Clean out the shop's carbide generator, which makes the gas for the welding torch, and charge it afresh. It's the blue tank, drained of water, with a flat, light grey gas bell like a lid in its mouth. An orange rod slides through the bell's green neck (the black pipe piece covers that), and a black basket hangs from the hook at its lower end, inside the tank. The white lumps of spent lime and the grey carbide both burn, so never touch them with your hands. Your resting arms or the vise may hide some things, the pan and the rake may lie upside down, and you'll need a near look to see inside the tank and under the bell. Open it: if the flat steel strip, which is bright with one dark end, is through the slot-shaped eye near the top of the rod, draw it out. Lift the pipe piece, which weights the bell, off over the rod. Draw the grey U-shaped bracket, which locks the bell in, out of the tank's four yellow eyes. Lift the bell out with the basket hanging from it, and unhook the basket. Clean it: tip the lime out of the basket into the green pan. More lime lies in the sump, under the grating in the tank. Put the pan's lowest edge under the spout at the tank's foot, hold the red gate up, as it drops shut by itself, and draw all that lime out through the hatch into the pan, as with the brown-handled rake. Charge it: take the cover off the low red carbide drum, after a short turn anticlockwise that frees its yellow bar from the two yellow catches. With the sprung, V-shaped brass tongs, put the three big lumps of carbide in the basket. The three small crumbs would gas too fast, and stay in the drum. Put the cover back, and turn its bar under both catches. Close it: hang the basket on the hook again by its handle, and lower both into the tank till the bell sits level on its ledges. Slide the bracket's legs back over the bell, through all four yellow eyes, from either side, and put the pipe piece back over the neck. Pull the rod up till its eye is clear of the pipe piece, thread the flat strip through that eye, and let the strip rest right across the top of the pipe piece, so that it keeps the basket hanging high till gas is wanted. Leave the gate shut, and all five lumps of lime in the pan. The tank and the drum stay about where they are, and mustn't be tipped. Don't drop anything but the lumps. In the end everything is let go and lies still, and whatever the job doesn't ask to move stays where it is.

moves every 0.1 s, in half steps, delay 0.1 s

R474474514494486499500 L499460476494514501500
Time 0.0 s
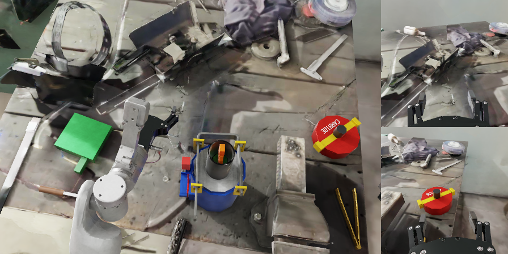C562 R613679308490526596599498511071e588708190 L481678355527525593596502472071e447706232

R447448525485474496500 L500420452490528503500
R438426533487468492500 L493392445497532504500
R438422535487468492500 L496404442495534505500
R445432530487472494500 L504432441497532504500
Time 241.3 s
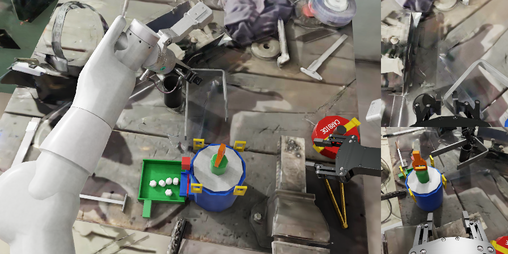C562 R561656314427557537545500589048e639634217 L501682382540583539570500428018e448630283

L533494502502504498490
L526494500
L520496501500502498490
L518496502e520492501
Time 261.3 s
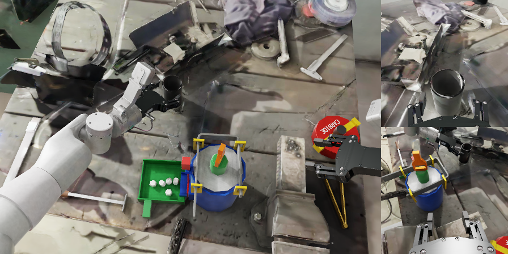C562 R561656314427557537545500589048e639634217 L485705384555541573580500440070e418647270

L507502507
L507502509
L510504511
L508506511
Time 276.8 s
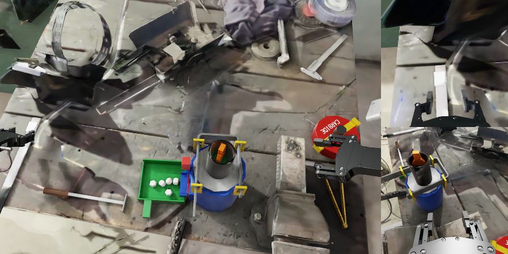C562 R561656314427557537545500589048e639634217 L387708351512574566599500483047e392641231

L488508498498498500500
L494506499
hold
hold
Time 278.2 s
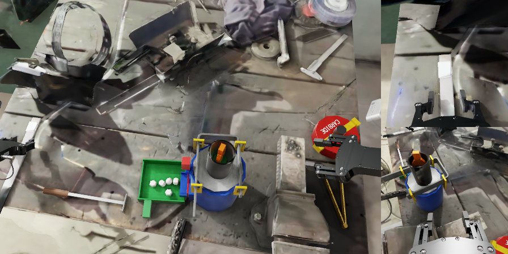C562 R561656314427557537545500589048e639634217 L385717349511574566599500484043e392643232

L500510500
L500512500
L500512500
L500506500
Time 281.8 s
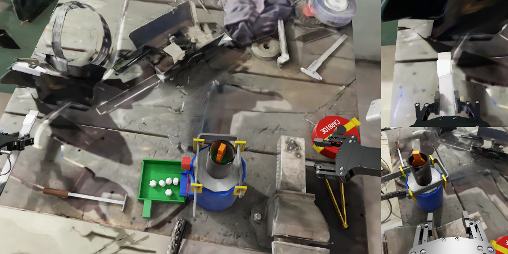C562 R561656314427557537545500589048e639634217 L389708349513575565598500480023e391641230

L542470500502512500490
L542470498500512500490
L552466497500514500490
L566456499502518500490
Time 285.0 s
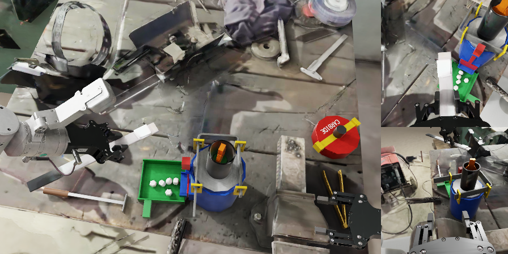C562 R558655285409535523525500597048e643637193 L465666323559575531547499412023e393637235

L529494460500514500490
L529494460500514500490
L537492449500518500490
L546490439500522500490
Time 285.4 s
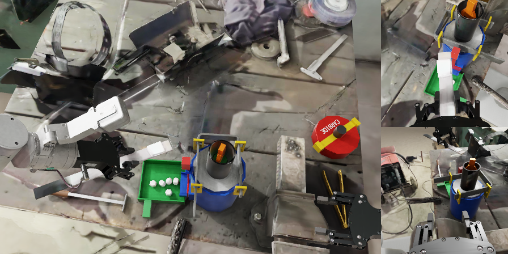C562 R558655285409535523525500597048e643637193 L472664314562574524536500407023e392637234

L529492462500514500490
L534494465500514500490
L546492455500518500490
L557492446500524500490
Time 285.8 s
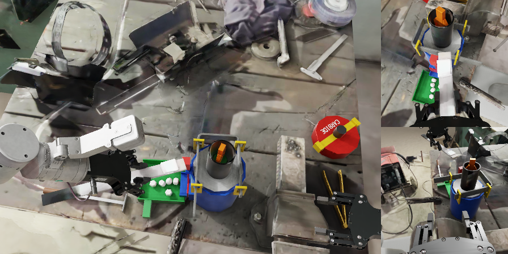C562 R558655285409535523525500597048e643637193 L480663305565575516525500403023e392637234

L538494465500516500490
L543494474500514500490
L559494474500518500490
L572494468500522500490
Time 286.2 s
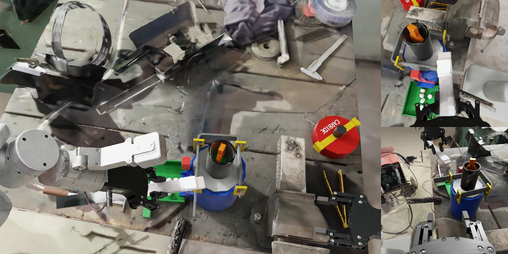C562 R558655285409535523525500597048e643637193 L489661298566575509513500401023e394637239

L548496479500514500490
L548496485500512500490
L563496489500514500490
L575494488500520500490
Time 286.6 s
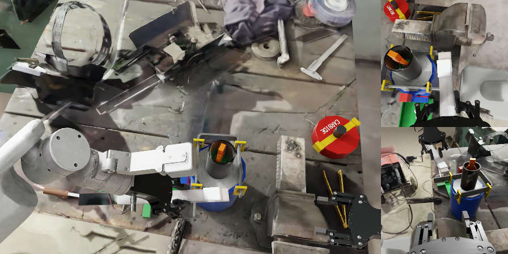C562 R558655285409535523525500597048e643637193 L500660294567575502502500400023e398636247

L549496491500512500490
L549498491498512500490
L563496491498516500490
L571496490500518500490e547480552
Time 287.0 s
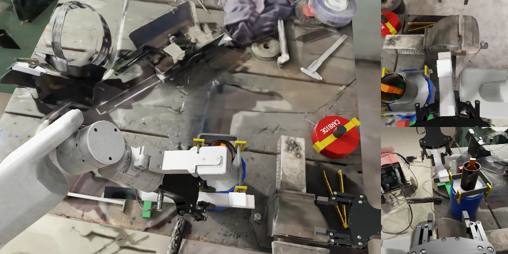C562 R558655285409535523525500597048e643637193 L512659293567574495492500400023e405635257

L550498493500512500490e530478530
L538498495500508500490
L538498495500508500490
L537498493500510500490
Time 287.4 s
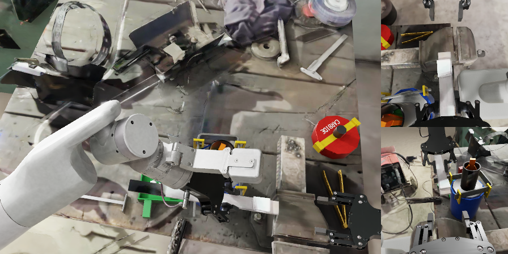C562 R558655285409535523525500597048e643637193 L522658292566574489484500401023e412633265

L530500496500508500490
L524500497
L520500497498504500490e513480508
L518500496e511478507
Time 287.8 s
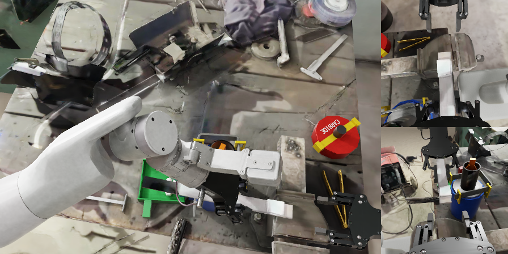C562 R558655284409535523525500597048e643637193 L528658291566574486479500402023e416631268

L514500500500504502490
L514500498
L514500498500504500490
L512502496
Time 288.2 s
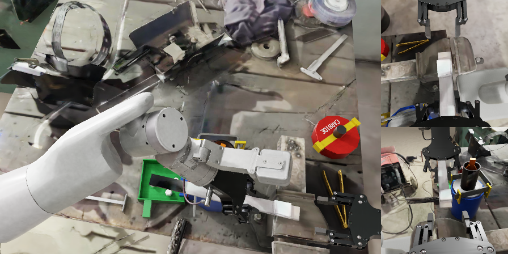C562 R558655284409535523525500597048e643637193 L531658291565574484477500403023e419629270

L506502497
hold
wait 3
R476506505
R457512510500498500500
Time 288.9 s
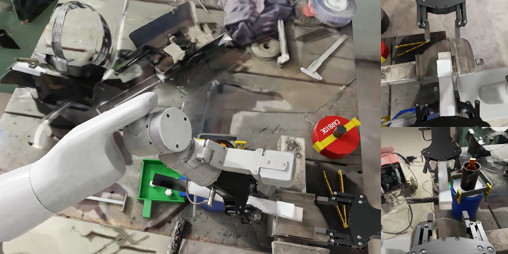C562 R557655285409535524525500597048e643637193 L532658290565574484476500403023e420629270

R451514509
R461512507
R476506503
R480504503
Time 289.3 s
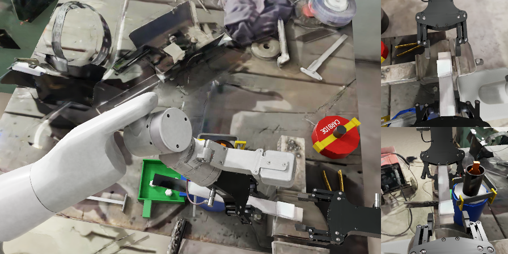C562 R550657286409535522524500597048e643638198 L532658290565574484476500403023e420629270

R480504505
R480504505
R488502504
R488502502
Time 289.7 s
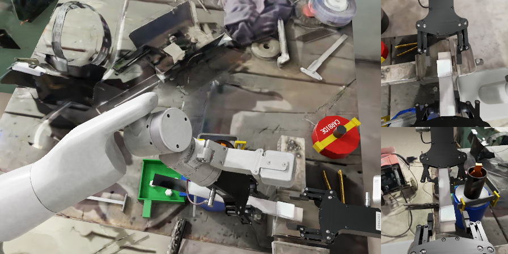C562 R546657287409535522524500597048e643638200 L532658290565574484476500403023e420629270

R486502504
R484502504
R486502504
R488502502
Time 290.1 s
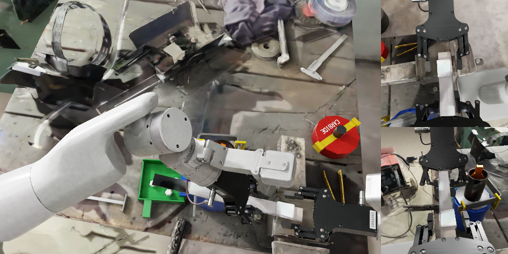C562 R544658288409535522524500597048e643638202 L532658290565574484476500403023e420629270

R492502501
R496500501
R498500502500500500460
R498500502500500500460
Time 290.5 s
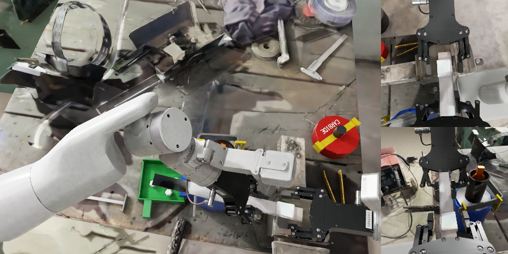C562 R543658288409535522524500597043e642638203 L532658290565574484476500403023e420629270

R498500502500500500463
R500500502500500500474
R500500502500500500474
R500500500502500500474
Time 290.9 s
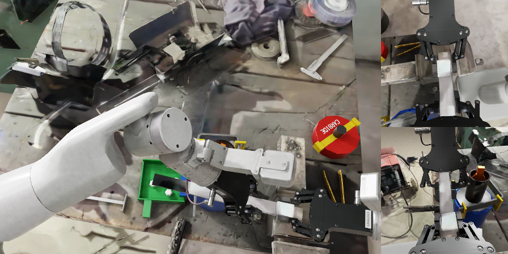C562 R543658288409535522524500597027e642638203 L532658290565574484476500403023e420629270

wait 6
L500500500500500500520
L500500500500500500520
L500500500500500500517
L500500500500500500505
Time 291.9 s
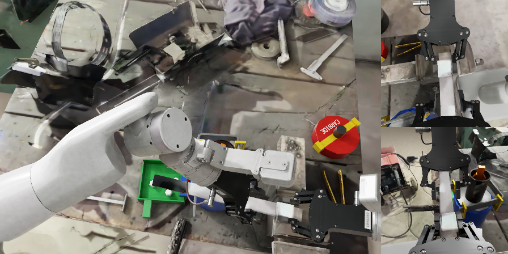C562 R543658288409535522523500597027e642638203 L532658290565574484476500403039e419629270

hold
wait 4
L495474505498496486500
L489448512494492471500
L482456529496480472495
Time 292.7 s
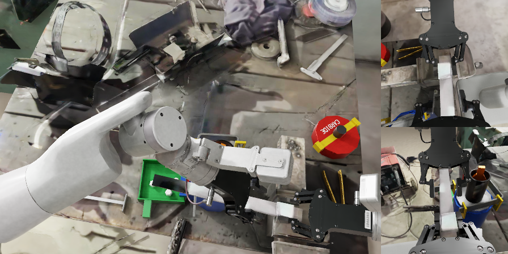C562 R543658288409535522523500597027e642638203 L532654291570569484477500403041e417630269

L477474537497470480495
R528500496 L475490540500466486500
R557500490 L476498544501464492500
R574500492 L477502541501464494500
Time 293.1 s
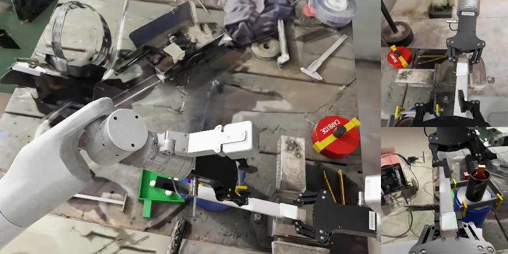C562 R546658287409534521523500597027e643638201 L528648299581558500499501400038e409635262

R573502490 L477502541501464492500
R573502490 L475504542501464492500
R573504490 L475504542501464494500
R572504494498504500490 L475502542501466494500
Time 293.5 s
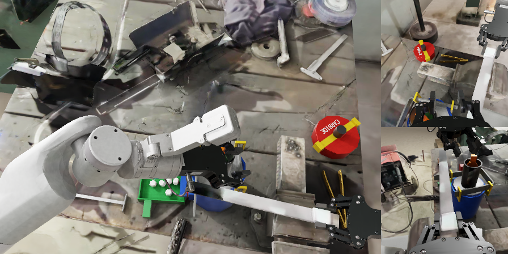C562 R560658285409534522523499597027e643638193 L524648308582553523526502403038e405639257

R572506496498506500490 L477502541501466494500
R571510505500512500490 L479502537501464494500
R571512515500516502490 L482504533501464494500
R565514521498518502490 L487508522501466496500
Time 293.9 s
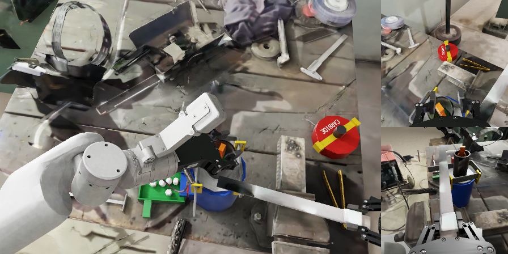C562 R574658285410534527529499596027e643637187 L519648317575548544551501414038e403640254

R558514522498520502490 L490510513502470498500
R539512517500514500490 L497508504502480498500
R519508506500506500490 L500512500502476498500
R504504499 L500516500502468498500
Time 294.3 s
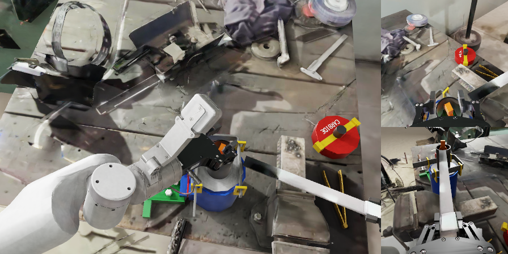C562 R584660289413533537539500592027e642637184 L517649320565545561568500427038e403641255

L505518493502468500500
L507518493502468500500
L507520491502468498500
L507522491504468497500
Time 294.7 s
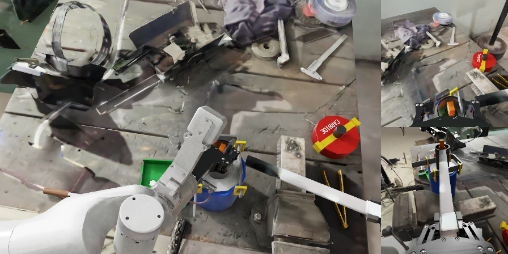C562 R585661289413533537539500592027e642637184 L516652321547543577585500447038e408642261

L509524491502482500500
L509522493
L500518500e496488497
L500518498e494482497
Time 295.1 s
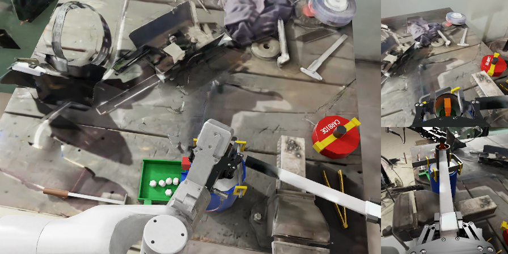C562 R584661289413533537539500592027e642637184 L517656320539542582590500457038e414644267

L498512500
L500512500
L500510500
L500508498
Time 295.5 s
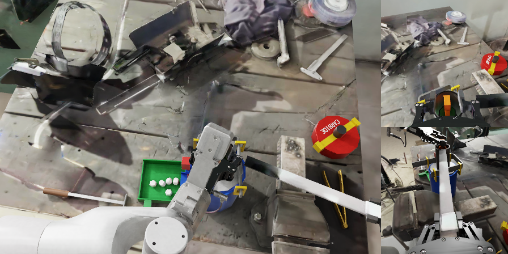C562 R584661289413533537539500592027e642637184 L517658320539542582590500457038e413642266

Le498488498
L498502500500500500463e498488498
L498498500500500500463
L498500500500500500476
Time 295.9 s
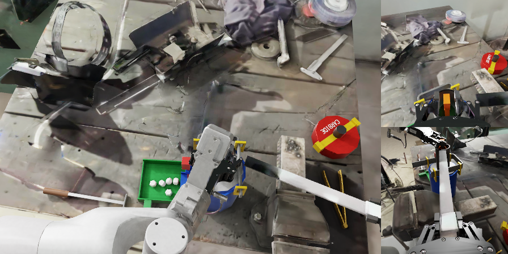C562 R584661289413533537539500592027e642637184 L517659320539542582590500457017e413641266

L500500500500500500492
L500500500500500500492
L500498500500500500492
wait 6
L500486500
L500472500
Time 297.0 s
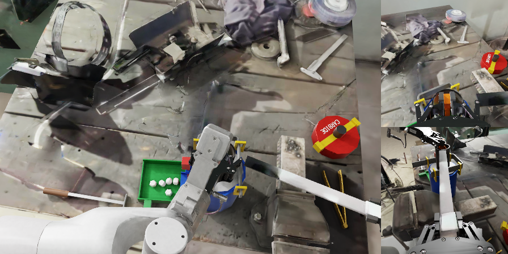C562 R584661289413533537539500592027e642637184 L517659320539543582590500457010e413641266

R491496505 L500462502
R483490508 L500462502
R487490506 L500474502e500468500
R489492506 L500476502e500464498
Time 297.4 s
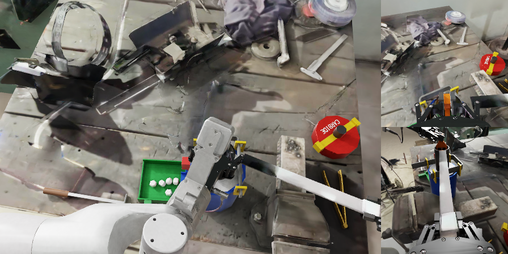C562 R583660290413533537539500592027e642637185 L517654320539544581590500457010e413638266

R487496506 L500474502
R485496506 L501476504
R489496506 L499480504
R489496506 L498486502e499476496
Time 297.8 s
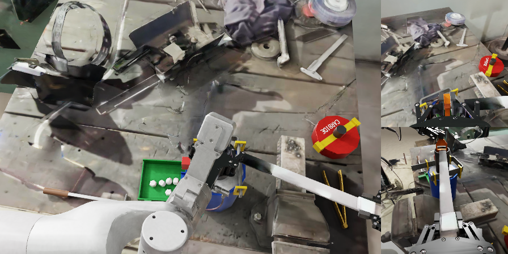C562 R581660291413533537539500592027e642637186 L517650319539544581590500457010e413633266

R487496506 L500490502e497472494
R485498506 L498492502
R486498504 L498494502
R492498501 L498496502
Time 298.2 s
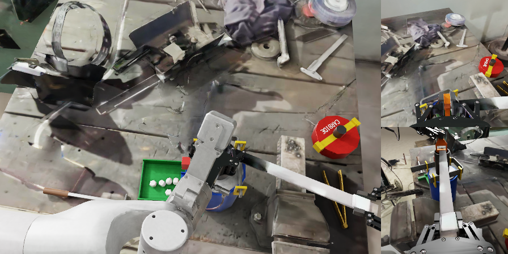C562 R578660292413533537539500592027e642637187 L517649319539543581590500457010e413630265

L501496504
L499496504
L498496502
L500494502
L500494502
L498494502
L498494502
L500496502
L500496502
L498494502
L498494502
L500496502
L500496502
L498494502
L498494502
L500496502
L500496502
L498494502
L498494502
L500496502
L500496502
L498494502
L498494502
L500496502
R492496503 L500496502
R483494506 L498494502
R473496508 L498494502
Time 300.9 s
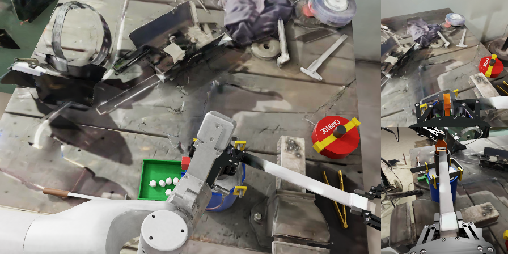C562 R577659292413533537540500592027e643637188 L517649319539543581590500457010e413630265

R469498510 L500496502
R463500513 L500496502
R459500514 L498494502
R457500514 L498494502
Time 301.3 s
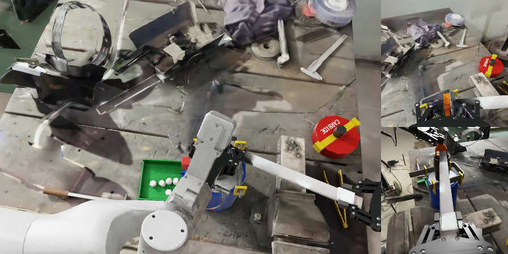C562 R571659295413533538540500592027e643638191 L517649319539543581590500457010e413630265

R461498513 L500496502
R467498510 L500496502
R480500505 L498494502
R484500504 L498494502
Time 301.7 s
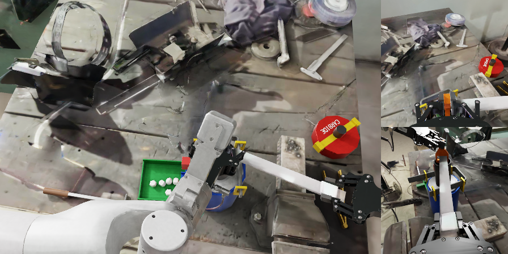C562 R564659298413533537539500592027e643638195 L517649319539543581590500457010e413630265

R485500506 L500496502
R482500504 L500496502
R484500504 L498494502
R486500504 L498494502
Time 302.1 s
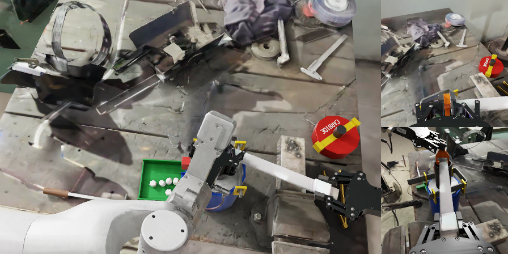C562 R561659299413533537539500592027e643638197 L517649319539543581590500457010e413630265

R486498504 L500496502
R486498504 L500496502
R490500501 L498496502
L498494502
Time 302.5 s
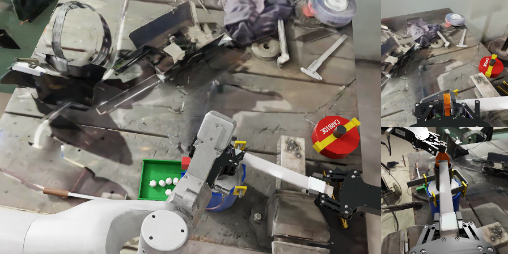C562 R559659300413533537539500592027e643638199 L517649319539543581590500457010e413630265

L498494502
L500496502
L500496502
L498496502
L498496502
L499494504
L499494504
L500496502
L500496502
L498496502
L498494502
L498494502
L498496502
L500496502
L499494504
L498494502
L500496502
L500496502
L498496502
L498496502
L498496502
L499494504
L499496504
R496498503 L500496502
R491498505 L500496502
R487498506 L500496502
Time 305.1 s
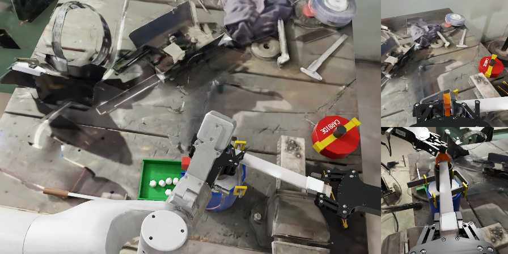C562 R558659300413533537539500592027e643638200 L517649320539543581590500457010e413630265

R490498503 L498496502
R490498501 L498496502
R490498503 L500496502
R487498506 L500496502
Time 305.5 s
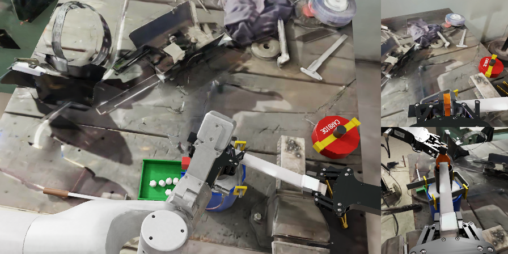C562 R556659301413533537539500592027e643638201 L517649320539543581590500457010e413630265

R491498505 L500496502
R490498503 L500496502
R491498505 L500496502
R489496506 L500496502
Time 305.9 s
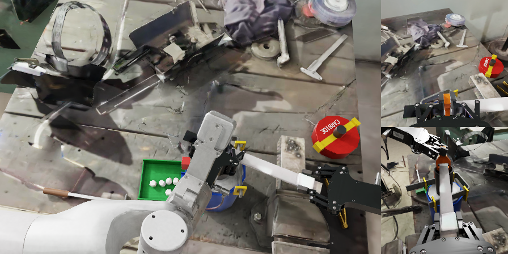C562 R554659302413533537539500592027e642639203 L517649320539543581590500457010e413630265

R492496503
R490498503
R489498506
R486498504
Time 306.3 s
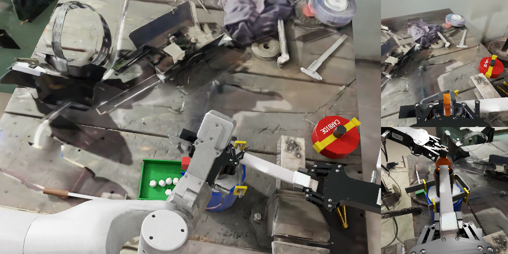C562 R552659303413533537539500592027e642639204 L517649320539543581590500457010e413630265

R492498503
R496498503
hold
hold
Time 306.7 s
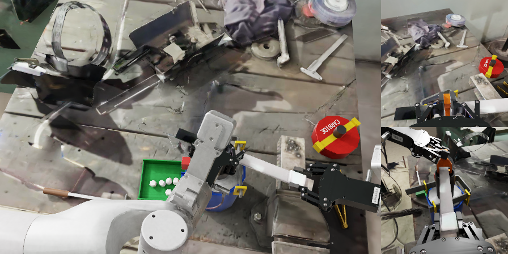C562 R550659303413533537539500592027e642639206 L517649320539543581590500457010e413630265

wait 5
R492500503 L500502500
R485500506 L500506500
R469498510 L500506500
R458500516 L500506500
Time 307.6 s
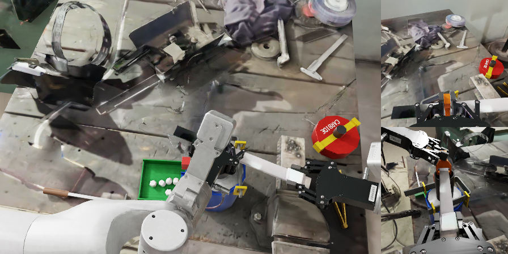C562 R548658305413533537540500592027e642639208 L517649320539543582590500457010e413630265

R448500517 L498504500e499480494
R446500519 L498504498e497476494
R446498519 L498504498
R450498519
